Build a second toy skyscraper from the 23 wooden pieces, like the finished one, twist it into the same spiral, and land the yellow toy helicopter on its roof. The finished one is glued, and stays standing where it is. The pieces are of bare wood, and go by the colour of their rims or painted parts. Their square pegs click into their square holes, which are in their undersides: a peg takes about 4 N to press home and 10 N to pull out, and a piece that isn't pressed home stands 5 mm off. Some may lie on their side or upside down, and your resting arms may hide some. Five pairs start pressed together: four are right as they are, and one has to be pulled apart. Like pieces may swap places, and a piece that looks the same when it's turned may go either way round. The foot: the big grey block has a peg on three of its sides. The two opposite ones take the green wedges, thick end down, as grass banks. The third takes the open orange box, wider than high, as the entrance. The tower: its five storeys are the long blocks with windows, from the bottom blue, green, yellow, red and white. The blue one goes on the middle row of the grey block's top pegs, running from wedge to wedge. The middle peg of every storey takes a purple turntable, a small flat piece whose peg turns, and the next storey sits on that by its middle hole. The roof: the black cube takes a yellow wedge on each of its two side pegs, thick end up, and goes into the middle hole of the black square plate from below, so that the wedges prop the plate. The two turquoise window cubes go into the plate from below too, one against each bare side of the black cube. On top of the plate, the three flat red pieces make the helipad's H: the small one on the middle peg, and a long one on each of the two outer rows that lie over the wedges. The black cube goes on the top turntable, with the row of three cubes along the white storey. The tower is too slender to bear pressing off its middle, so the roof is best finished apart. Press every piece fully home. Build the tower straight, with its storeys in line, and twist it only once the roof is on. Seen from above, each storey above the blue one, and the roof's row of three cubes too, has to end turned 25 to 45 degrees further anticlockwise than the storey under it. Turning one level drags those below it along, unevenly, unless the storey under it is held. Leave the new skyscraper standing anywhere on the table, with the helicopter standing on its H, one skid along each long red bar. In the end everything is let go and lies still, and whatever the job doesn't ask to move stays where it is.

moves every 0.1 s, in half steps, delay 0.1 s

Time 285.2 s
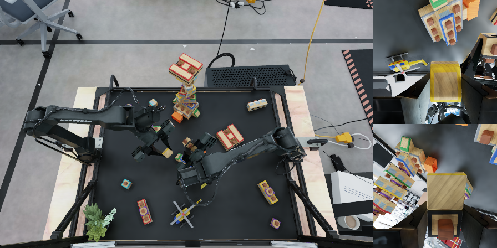C566 R501716326466555576438547438031 L485706314565568466570465562031

L572470555507496467490
L532486529504498484490
L508500507
hold
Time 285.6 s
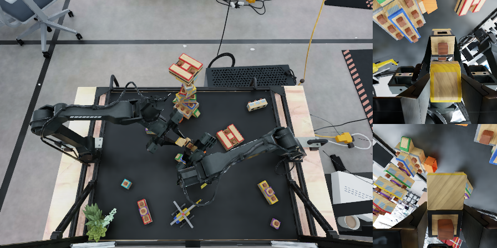C566 R501716326466555576438547438031 L494702322575559469563453562031

hold
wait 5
L500508509
L500516516
L498518517
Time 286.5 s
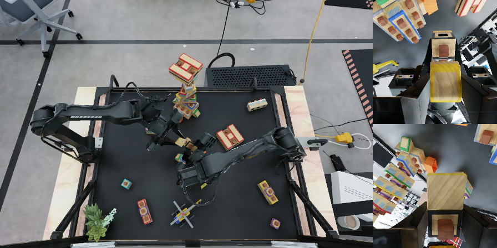C566 R501716326466555576438547438031 L495704323575559470562453562031

L498520512
L500516509
L503510504
L504508500
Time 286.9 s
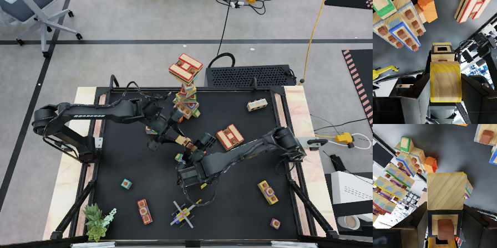C566 R501716326466555576438547438031 L494707325575559469562453562031

L506506497
L505504498
L506504497
L505506498
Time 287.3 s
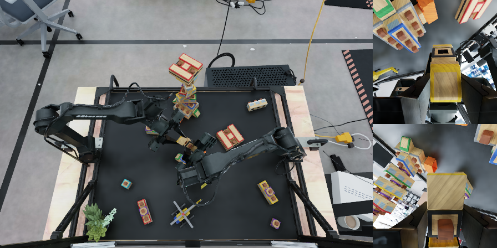C566 R501716326466555576438547438031 L496708325575559469563452562031

L505504498
L505506498
L508508498
L508504498
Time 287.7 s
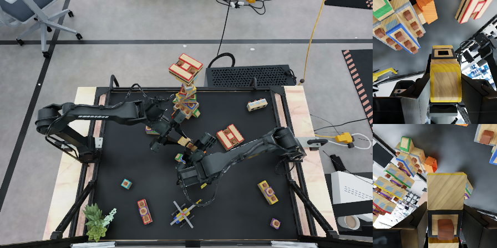C566 R501716326466556576438547438031 L497709325575559469563452562031

L504506497
L504506497
L506506497
L506506497
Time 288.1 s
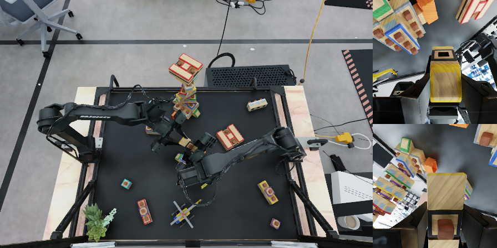C566 R501716325466556576438547438031 L498710324575559469563453562031

L508506498
R498496499 L508508498
L508508498
R496496500 L505504498
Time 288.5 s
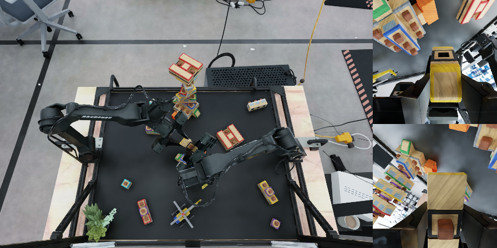C566 R502717325467557576439548437031 L499711324575559469563453562031

R496494500 L503502499
R495494502 L504500500
R496492503 L503502499
R496492503 L500498500
R496494500 L496494500
R496494500 L496494500
R495494504 L497494501
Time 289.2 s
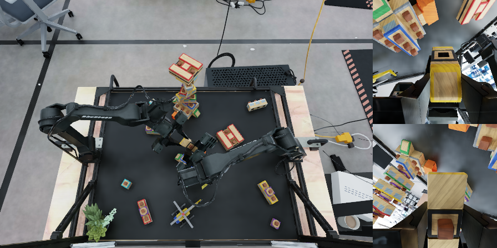C566 R502717325467556576438548438031 L498711324575559469563453562031

R497494501
R497496501
hold
R500494500
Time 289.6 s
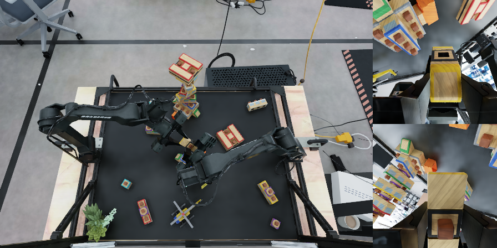C566 R501717326467556576438548438031 L498710324575559469563453562032

R498496499
R499496502
R499496502
hold
R498496499
R498496499
R498496499
hold
hold
L501500498498500499515
L500500500498500499515
L499502502499500502513
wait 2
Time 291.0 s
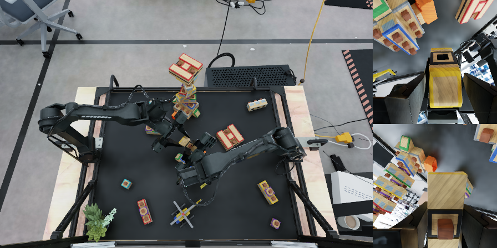C566 R501716326466555576437547438031 L498710324575559469563453562045

R503502504 L499504497
hold
L491490500
L483482502
L486486501502500501500
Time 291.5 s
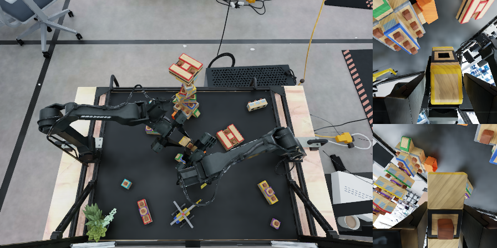C566 R501716326466555576437547438031 L497709325575559469563453562045

L487484502
L482480499
L479476500
L480476498
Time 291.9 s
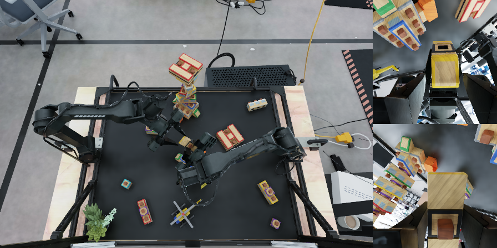C566 R501716326466555576437547438031 L494705325575559469563453562045

L481476501
L484480500
L491488500
L497498501
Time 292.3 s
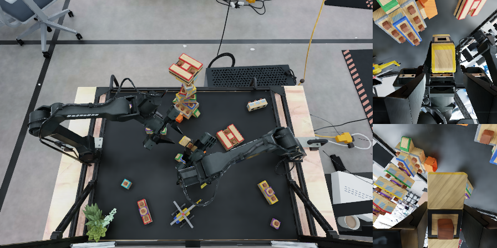C566 R501716326466555576437547438031 L491701325575559469563453562045

hold
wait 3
R503504499497500501490
R514512496488504505490
R532526495477510505490
